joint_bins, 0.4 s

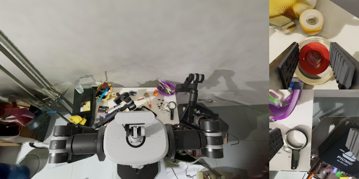R joints -68 75 101 -109 14 130 -7, 494 -434 143, 5 0 -100, 1 -100 0, 80. L joints -100 -106 149 -85 40 106 -88, 519 165 61, 50 38 -78, 62 -79 1, 37. Camera -149 -2 1327, 51 0 -86, -3 -100 -2

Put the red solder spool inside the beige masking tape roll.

128 128 128 128 128 128 128 255 130 129 127 141 127 115 119 0
